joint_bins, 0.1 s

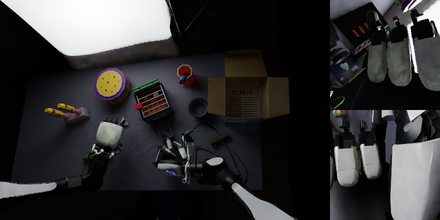R joints -58 -57 54 -63 47 -100, 348 -98 39, 38 16 -91, 36 -93 -1, 17, tips 40 92 66, 43 49 71, 22 73 5, 37 71 -9, 48 71 -25. L joints 42 -69 40 -62 -68 138, 412 114 59, 15 -42 -89, 94 -21 26, 88, tips 39 -130 73, 40 -15 78, 22 -72 11, 34 -72 -3, 47 -70 -18. Camera 312 -245 867, 22 19 -96, 0 -98 -20

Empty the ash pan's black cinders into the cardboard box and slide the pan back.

135 139 118 129 125 130 0 128 128 128 128 128 128 128 128 128 128 128 128 128 128 128 128 128 128 128 128 128 255 128 128 128 128 128 128 128 128 128 128 128 128 128 128 128
